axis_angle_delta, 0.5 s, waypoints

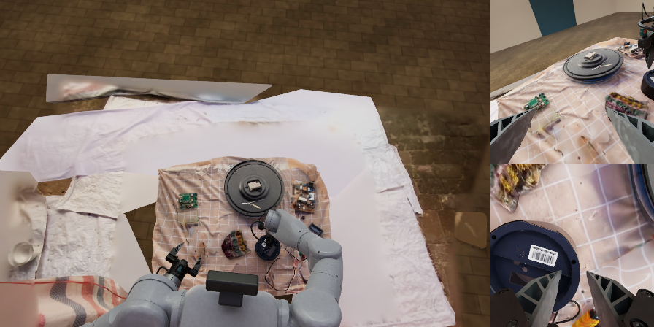R 348 -141 63, 0 0 -100, 97 -25 0, 28. L 224 204 211, 86 -26 -45, -38 -90 -20, 83. Camera 15 -16 1557, 43 2 -90, 9 -100 2

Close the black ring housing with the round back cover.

right position: -0.2 -0.4 2.6; rotation: 0.09 0.66 0.75 0.3; gripper: 7.8
left position: 0.0 0.0 0.0
